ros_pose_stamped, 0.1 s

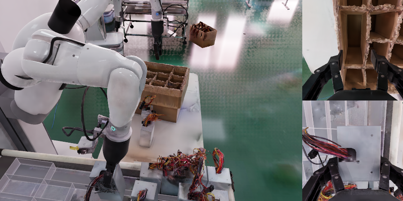R 333 -369 356, -21 -3 -98, -5 100 -2, 63. L 367 506 356, 7 1 -100, -12 -99 -1, 56. Camera 541 -732 1029, -14 75 -64, 98 18 0
right_pose: {position: {x: 0.3328, y: -0.3688, z: 0.3561}, orientation: {x: 0.021, y: -0.994, z: 0.013, w: 0.107}}
right_gripper: {position: 0.0632}
left_pose: {position: {x: 0.3668, y: 0.5061, z: 0.3559}, orientation: {x: -0.998, y: 0.061, z: -0.035, w: 0.005}}
left_gripper: {position: 0.0556}

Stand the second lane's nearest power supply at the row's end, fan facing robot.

right_pose: {position: {x: 0.3330, y: -0.3687, z: 0.3642}, orientation: {x: 0.022, y: -0.994, z: 0.013, w: 0.104}}
right_gripper: {position: 0.0229}
left_pose: {position: {x: 0.3665, y: 0.5063, z: 0.3558}, orientation: {x: -0.998, y: 0.061, z: -0.035, w: 0.005}}
